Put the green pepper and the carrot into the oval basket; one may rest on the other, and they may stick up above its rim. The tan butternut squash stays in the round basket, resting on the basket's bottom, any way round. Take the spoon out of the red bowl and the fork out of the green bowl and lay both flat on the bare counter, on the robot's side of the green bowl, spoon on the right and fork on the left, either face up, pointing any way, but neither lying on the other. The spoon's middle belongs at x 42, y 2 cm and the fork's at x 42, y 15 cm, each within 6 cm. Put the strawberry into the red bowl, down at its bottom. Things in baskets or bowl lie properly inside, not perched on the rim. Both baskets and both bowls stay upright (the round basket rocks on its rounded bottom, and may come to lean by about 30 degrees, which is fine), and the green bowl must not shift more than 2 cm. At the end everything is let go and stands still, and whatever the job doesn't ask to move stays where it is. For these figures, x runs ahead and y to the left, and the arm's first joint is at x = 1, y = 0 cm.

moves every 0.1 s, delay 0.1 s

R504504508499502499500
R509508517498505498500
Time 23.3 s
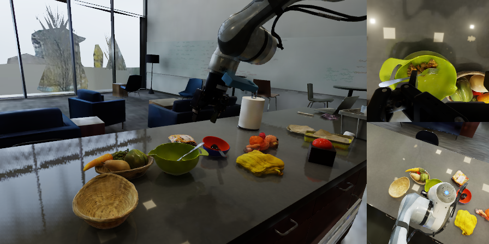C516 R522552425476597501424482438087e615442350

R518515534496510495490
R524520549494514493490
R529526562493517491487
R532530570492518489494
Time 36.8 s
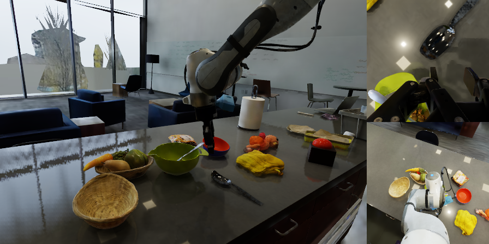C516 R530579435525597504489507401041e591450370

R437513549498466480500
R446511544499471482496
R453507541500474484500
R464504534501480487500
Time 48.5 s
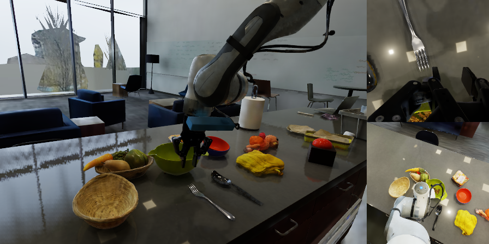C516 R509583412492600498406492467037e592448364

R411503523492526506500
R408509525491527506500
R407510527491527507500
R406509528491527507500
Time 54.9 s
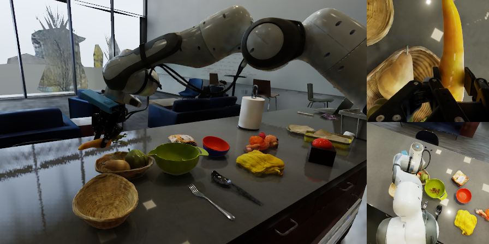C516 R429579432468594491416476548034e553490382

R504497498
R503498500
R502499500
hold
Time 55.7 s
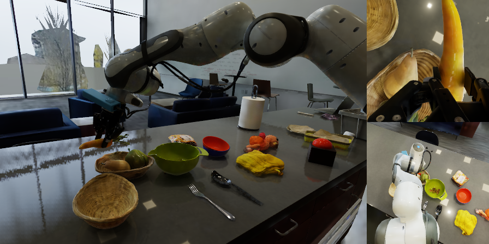C516 R431578431467594488416477549034e554488382

R498500501
R498500501
R498500500
R498499500
R501500490500494500490
R505501479499489499490
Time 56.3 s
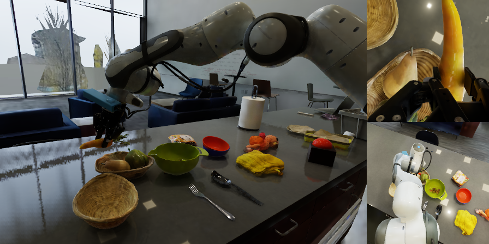C516 R431578431467594488416476548034e554488382

R513504458498478497490
R520505442496470495490
R526505432496463493490
R529505430496459492490
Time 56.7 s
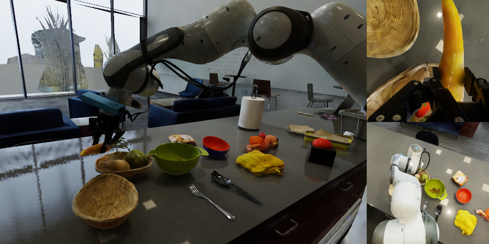C516 R433580419472594480407479530034e554486380

R531505433497458491490
R532506437497457491490
R530511442498458491490
R527516445499459492490
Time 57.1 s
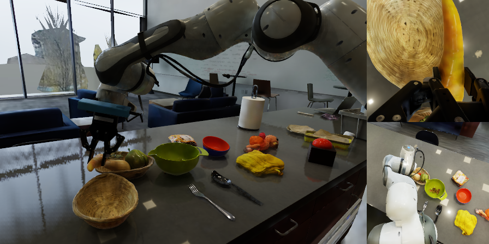C516 R441581396490593466401486490034e555483378

R520525457500467493490
R513534468501475495490
R506544484502485496490
R502551495502491497490
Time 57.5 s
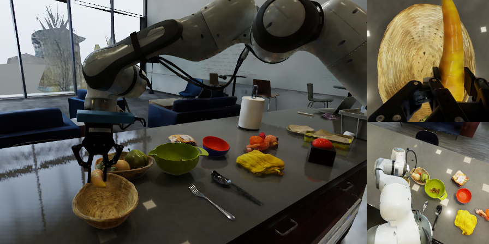C516 R447586380507592462409490459034e553485375

R499549504502496498490
R495545508503498500490
R492537510504499501490
R491532511504499501490
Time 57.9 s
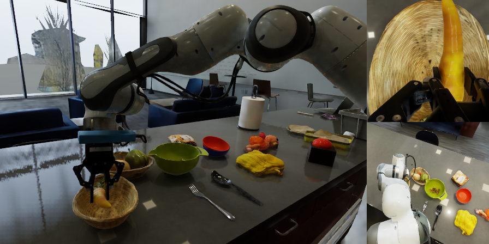C516 R450598377511592461411492455034e550490375

R491522510504499501490
R491515510504499501490
R491510510504499501516
R491508511504499501516
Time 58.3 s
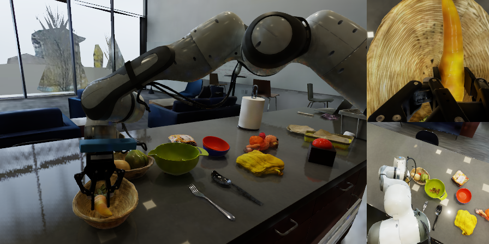C516 R450603377511592461411492455034e549492376

R491508510504499501516
R491508510504500500509
R491508510504500500500
R491508510504500500500
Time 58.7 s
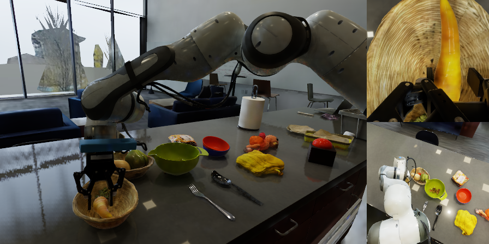C516 R450603377511592461411491455050e549492376

R491508510504500500500
R491508510504500500500
R491507509504500500500
R492505506503501500500
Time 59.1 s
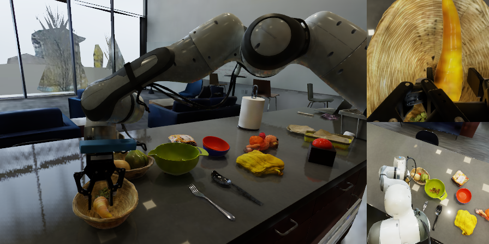C516 R450604378511592463412492454050e549493376

R493502504
R495499502
R496498502
R497497502
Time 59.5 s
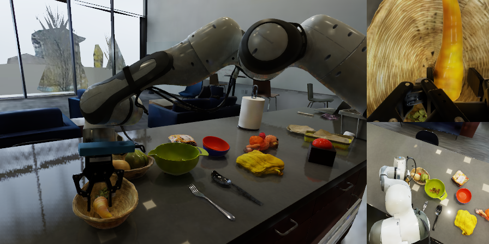C516 R449605379511593464412492453050e548495376

R497498502
R497498502
R498498502
R498498502
R498498502
R498498502
R498498502
R498498501
hold
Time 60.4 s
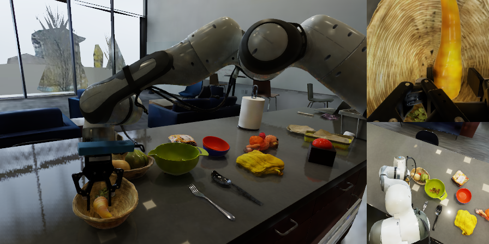C516 R448605379511593464411493454050e548495376

hold
hold
hold
hold
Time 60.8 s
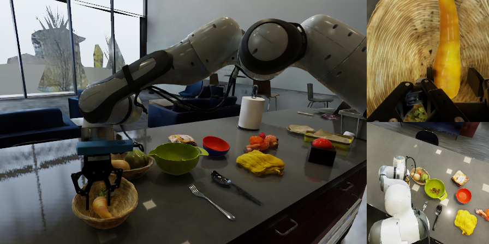C516 R448605379511593465411493455050e548495375

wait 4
R501488500
R501476501
R504456515502494503506
R508439527505489505506
R516436549508482507512
R522441566509478508508
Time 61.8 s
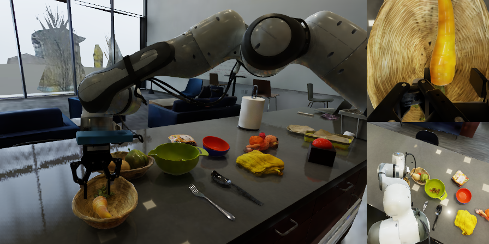C516 R446596384509595469414492450058e549492376

R528458578508478508511
R531474584507480507505
R532487585506480507510
R531494584506479507506
